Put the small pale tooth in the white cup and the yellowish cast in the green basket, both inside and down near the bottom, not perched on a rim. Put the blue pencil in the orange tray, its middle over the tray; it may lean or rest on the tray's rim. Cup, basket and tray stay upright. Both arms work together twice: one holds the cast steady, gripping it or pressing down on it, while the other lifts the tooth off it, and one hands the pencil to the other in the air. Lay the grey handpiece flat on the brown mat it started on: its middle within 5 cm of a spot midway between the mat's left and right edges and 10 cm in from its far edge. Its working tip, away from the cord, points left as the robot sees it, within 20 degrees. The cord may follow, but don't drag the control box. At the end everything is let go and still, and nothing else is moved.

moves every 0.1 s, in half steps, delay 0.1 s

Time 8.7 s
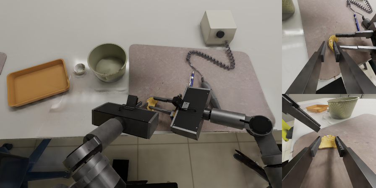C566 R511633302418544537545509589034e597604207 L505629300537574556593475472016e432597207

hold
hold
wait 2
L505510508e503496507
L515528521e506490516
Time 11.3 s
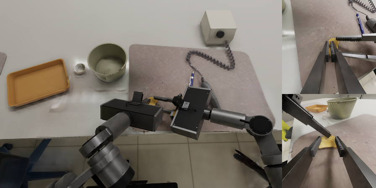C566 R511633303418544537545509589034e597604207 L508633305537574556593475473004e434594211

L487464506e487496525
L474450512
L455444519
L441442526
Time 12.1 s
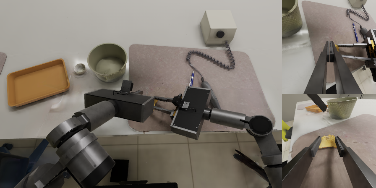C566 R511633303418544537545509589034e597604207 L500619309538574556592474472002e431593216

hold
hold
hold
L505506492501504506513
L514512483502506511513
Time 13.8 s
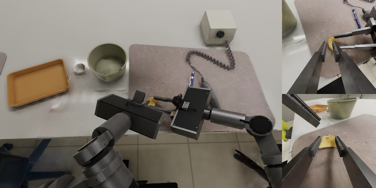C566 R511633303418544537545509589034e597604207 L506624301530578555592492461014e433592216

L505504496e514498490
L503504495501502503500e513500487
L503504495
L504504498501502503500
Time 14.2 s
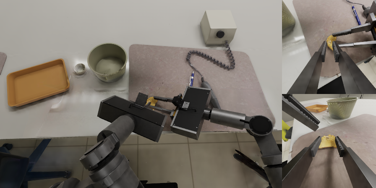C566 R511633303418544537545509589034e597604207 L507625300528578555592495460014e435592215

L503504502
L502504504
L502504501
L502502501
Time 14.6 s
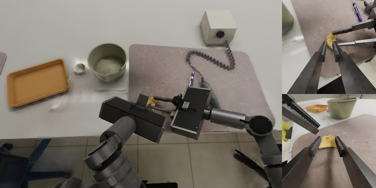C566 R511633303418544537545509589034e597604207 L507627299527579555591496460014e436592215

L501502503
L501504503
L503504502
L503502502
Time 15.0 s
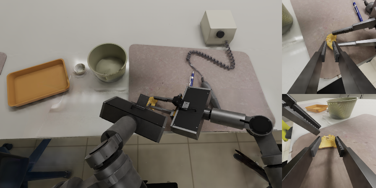C566 R511633303418544537545509589034e597604207 L507628300527579555591497459014e436592215

L501502503
L501504503
L503504502
hold
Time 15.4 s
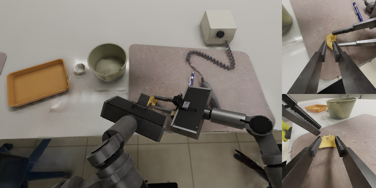C566 R512633303419544538546508589033e597604207 L508628300527579555591497459014e436591215

hold
hold
hold
hold
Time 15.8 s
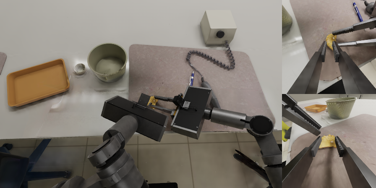C566 R512633303419544538546508588033e597604207 L508628300527579555591497459014e436591215

hold
hold
hold
hold
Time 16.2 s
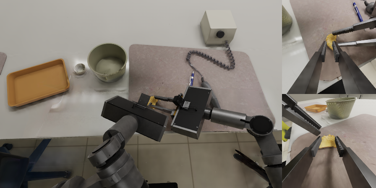C566 R512633303419544538546508588033e597604207 L508628300527579555591497459014e436591215

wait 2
L498490496
L495480492
R500484500 L495476490
R500466500 L495476490
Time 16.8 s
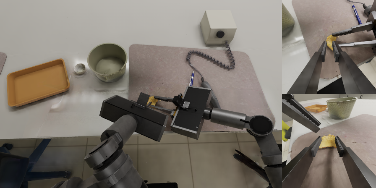C566 R512633303419544537545508589033e597604207 L507625300528579555591496460014e436591215

R514476500 L499484494502504501540
R524488499 L503494499502506501540
R526492500 L503496502502506501535
R526492500 L504496500502506501521
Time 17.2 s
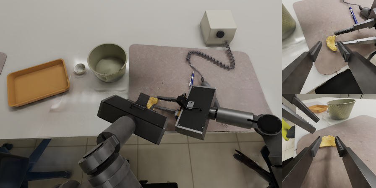C566 R515629302419545537545508589033e600604207 L507623299529578555590497457044e436591215

R517494499 L503496499502504501508e505502492
R517494499 L502500501e505502492
R523494498 L503502502501504498500
R524496499 L503500502
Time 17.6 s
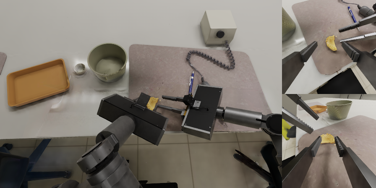C566 R519628302419545537545508589033e603603207 L508622299530578555589498454059e436591215

R522496500 L503500502502504501500
R519496500 L503500502
R517496499 L502502501
R515496498 L503500502502502501500
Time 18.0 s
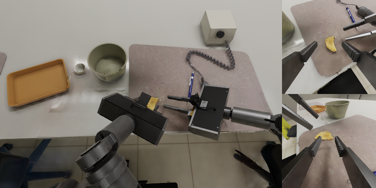C566 R524628301419545537545508589033e605603206 L508623299531578555588499452059e435592215

R514496500
R509498501 L502500501500502500500
R507498500
R510496499 L502500501501502498500
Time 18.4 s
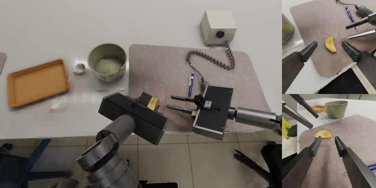C566 R527627301419545537545508589033e607602205 L509623299531578555587499451059e435592215

R510496499
R509496501 L499502502502502501500e507500493
R507496500 Le507500493
R507498500 L503500499
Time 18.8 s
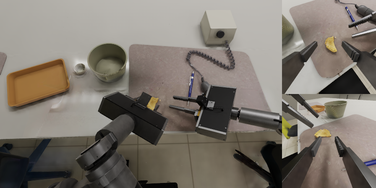C566 R529627301419545537545508589033e608602205 L509623300532577555586500450059e435592215

R506498502
R506496502
R504496500 L501500503
R504498500 L502500501500502500500
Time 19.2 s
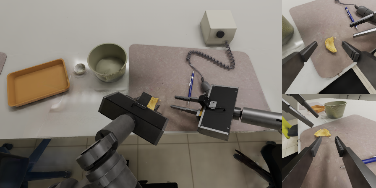C566 R530627301419545537545508589033e609602205 L509623300532577555586500450059e435592215

R504498500
R504496500
R504496500
R504498500 L502500501
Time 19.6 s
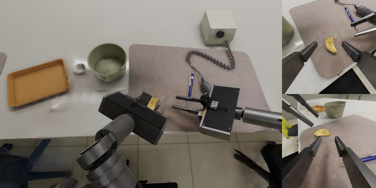C566 R531627301419545537545508589033e609602204 L509623300532577555586500449059e435592215

R503498499 L502500501500502500500
R504498500
R504498500
R504496500
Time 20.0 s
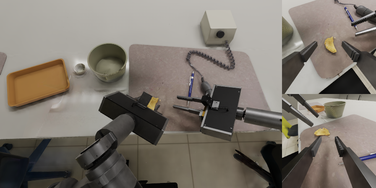C566 R532627301419545537545508589033e610602204 L509623300533577555586500449059e435592215

R503496499
hold
hold
hold
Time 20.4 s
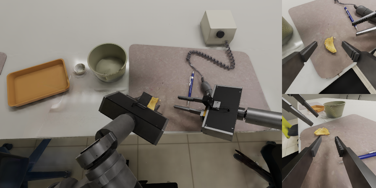C566 R532627301419545537545508589033e610601204 L509623300533577555586500449059e435592215

hold
L500510504502498501500e498502499
L500530512502488501500e503502492
L500550514503480499500e507502485
L501560510504478498500e506504483
L504552505504482498500e507504485
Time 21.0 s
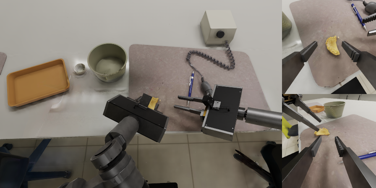C566 R532626301419545537545508589033e610601204 L509631302527576559591500458059e436592213

L506536502504490500500e506502490
L503514499e503500495
hold
hold
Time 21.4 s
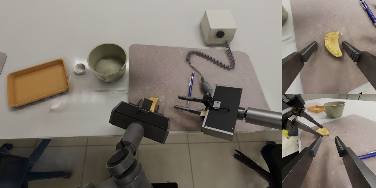C566 R532626301419545537545508589033e610601204 L510637303523574563594500465059e437593211

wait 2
L500500500500500500494
L500500500500500500494
L500500500500500500488
L500500500500500500488
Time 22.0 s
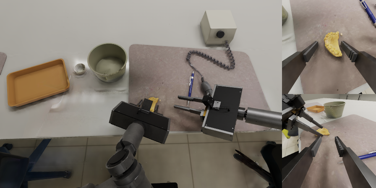C566 R532626301419545537545508589033e610601204 L510637303523574563594500465052e437593211

L500500500500500500488
L500500500500500500488
L500500500500500500488
L500500500500500500488
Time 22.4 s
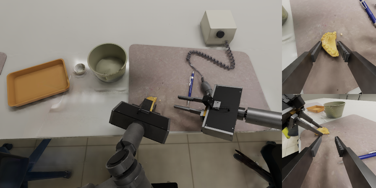C566 R532626301419545537545508589033e610601204 L510637303523574563593500465037e437593211

L500500500500500500488
L500500500500500500494
L500500500500500500494
L493490503500502500494
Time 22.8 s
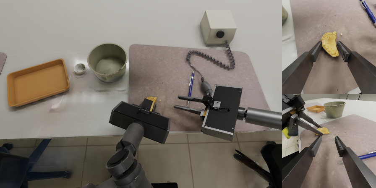C566 R532626301419545537545508589033e610601204 L510637303523574563593500465037e437593211

L488476507500506500504
L487484506498518499500
L487498506500526500500
L490502505500516500500
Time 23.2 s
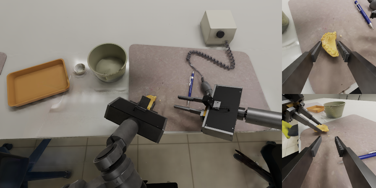C566 R532626301419545537545508589033e610601204 L508634303530574560589501455037e433594213

L490502505500516500500e484506499
L490500505500522500500e479508503
L489500502498520499500
L494500501498512499500
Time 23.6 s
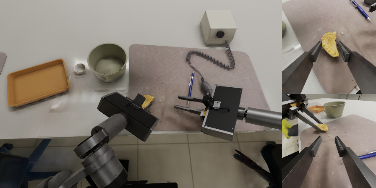C566 R532626301419545537545508589033e610601204 L506634304538575555582501442037e428596214

L495500504500512500500
L493500503500516500500
L491500504500514500500
L492500505500514500500
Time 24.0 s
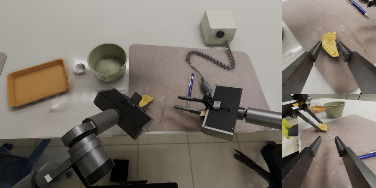C566 R532626301419545537545508589033e610601204 L504634305544575550575500434037e423596218

L493500503500512500500
L494502501500508500500e492502502
L496502502500508500500e496500500
L497502501500508500500
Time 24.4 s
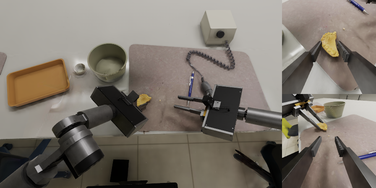C566 R532626301419545537545508589033e610601204 L503635305547575546569501428037e419596220

L497504501500506500500
L499502502500504500500
L499502502
L499504502
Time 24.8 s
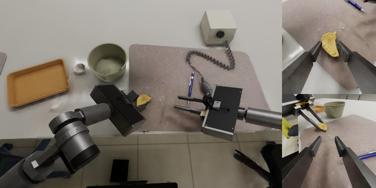C566 R532626301419545537545508589033e610601204 L503635305549575544566501425037e418596221

L500506500
L500506500
L500504500
L500504500
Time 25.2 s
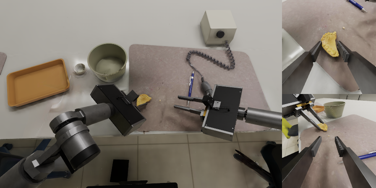C566 R532626301419545537545508589033e610601204 L503636306550575544566501425037e418596221

L500504500
L500504500
hold
hold
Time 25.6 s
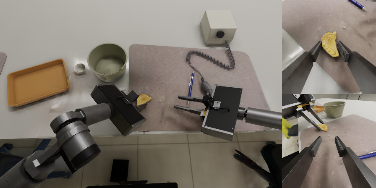C566 R532626301419545537545508589033e610601204 L503636306550575544566501425037e418596221

hold
hold
L500500500501502498514
L500500500500500500512
L498500499500500500505
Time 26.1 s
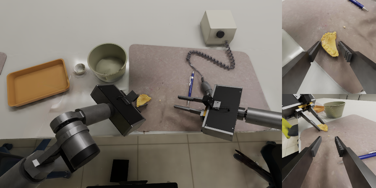C566 R532626301419545537545508589033e610601204 L503636306550574544566501425046e417596221

hold
hold
hold
L500480500
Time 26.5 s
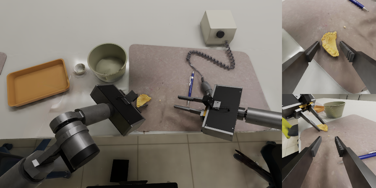C566 R532626301419545537545508589033e610601204 L503636306550574544566501425048e417596221

L500458500
L513456499
L529458499
L523476498500500500465
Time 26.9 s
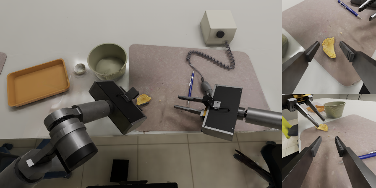C566 R532626301419545537545508589033e610601204 L504629306551574544565500424048e419594222

L512490500500500500465
L507496500500500500476
L506498499500500500489
L506498499500500500495
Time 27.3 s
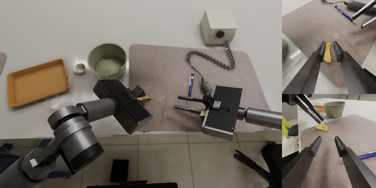C566 R532626301419545537545508589033e610601204 L507627306551574544565500424017e422593223

L504496500
L504496500
L504498500
L506500499
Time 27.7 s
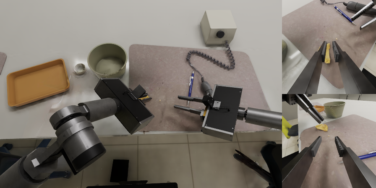C566 R532626301419545537545508589033e610601204 L508626305551574544565500424014e423592224

L506498499
L504496500
L504498500
L504498500
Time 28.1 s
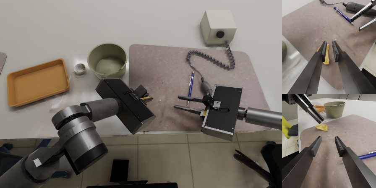C566 R532626301419545537545508589033e610601204 L509626305550574544565500424014e423592224

L504498500
L503498499
L503498499
L504498500
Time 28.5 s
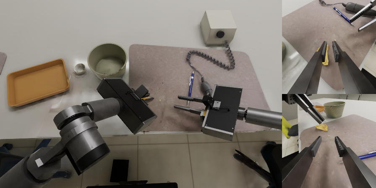C566 R532626301419545537545508589033e610601204 L510626305550574544565500424014e424592224

hold
hold
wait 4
L506502499497500501500e506494506
L522512495490498505500e518476523
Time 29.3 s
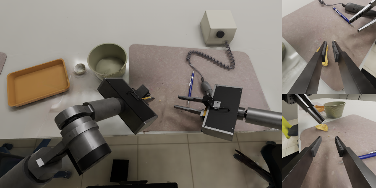C566 R532626301419545537545508589033e610601204 L511626305550575544566500424014e425590225

L537522495485496512500e531456541
L535524497485494516500e541442547
L526518500486490517500e540436545
L511512505489490517500e536442537
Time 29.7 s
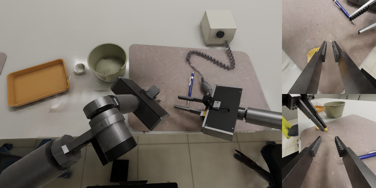C566 R532626301419545537545508589033e610601204 L517631305541583537569499428014e431582232

L502506504492494512500e522462521
Le509484508
hold
hold
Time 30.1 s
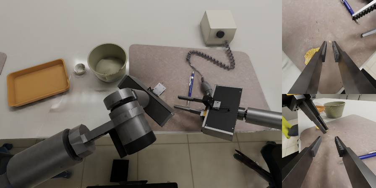C566 R532626301419545537545508589033e610601204 L518632305534587535572500430014e436575237

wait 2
L505508503e504496500
L514520511e513488501
L514520511e515486502
L507510504e507494500
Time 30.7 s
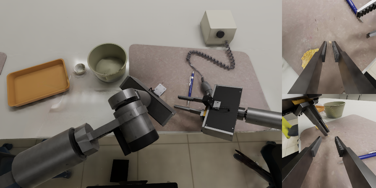C566 R532626301419545537545508589033e610601204 L519635306533588535572500431014e437573237

hold
hold
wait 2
L501500503
L502502504
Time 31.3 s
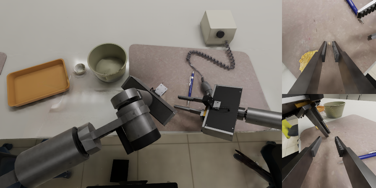C566 R532626301419545537545508589033e610601204 L520636306533588534572500431014e438572237

L503504502
L503504502
hold
L501502503
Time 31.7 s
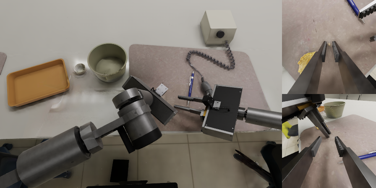C566 R532626301419545537545508589033e610601204 L521636307533588534572500431014e439572237

L501504503
L500504500
L500504500
L500506500
